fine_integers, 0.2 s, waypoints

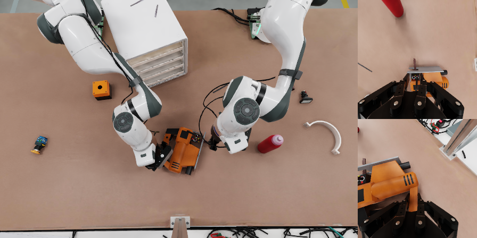R 725 -61 45, 22 31 -92, 81 -58 0, 25. L 646 150 151, -4 -11 -99, 93 -36 0, 35. Camera 868 15 1010, -34 -1 -94, 1 100 -1
72537,-6057,4544,-25965,-13358,-5172,2476,64646,14969,15110,25309,17414,-1452,3474

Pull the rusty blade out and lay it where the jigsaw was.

72544,-6046,4548,-25956,-13372,-5173,0,64164,15927,11808,24822,17917,-1725,3485
